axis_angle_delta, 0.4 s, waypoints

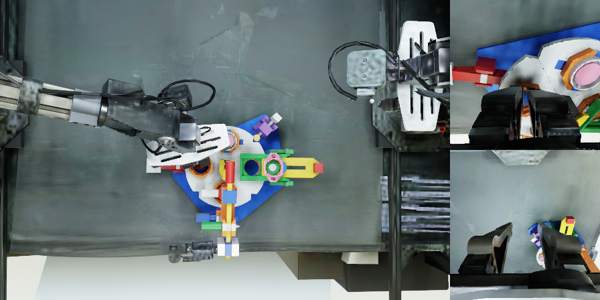R -6 -293 241, 0 9 -100, -100 1 0, 37. L -121 8 75, -23 -21 -95, 25 -96 15, 0. Camera -122 0 852, 3 -6 -100, 0 -100 6

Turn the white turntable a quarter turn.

right position: 0.0 0.0 0.0; gripper: 3.7
left position: 3.8 -2.8 -0.1; rotation: 0.04 -0.27 0.96 1.2
